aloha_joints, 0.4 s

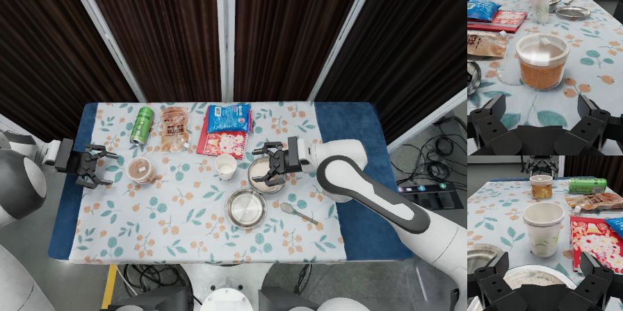R joints 94 -89 -113 -132 -32 141 -133, 487 -114 75, 1 91 -41, 100 -1 -1, 85. L joints 15 43 20 -108 -57 92 115, 478 364 42, -1 -87 -50, -100 1 0, 85. Camera 185 -35 882, 39 -1 -92, 1 -100 2
[0.264, 0.748, 0.352, -1.888, -0.994, 1.609, 2.015, 1.00, 1.643, -1.550, -1.975, -2.304, -0.555, 2.466, -2.328, 1.00]

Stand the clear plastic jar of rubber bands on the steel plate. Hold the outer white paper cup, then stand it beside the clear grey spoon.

[0.233, 0.736, 0.341, -1.929, -1.020, 1.646, 2.018, 1.00, 1.698, -1.558, -1.997, -2.310, -0.570, 2.528, -2.313, 1.00]
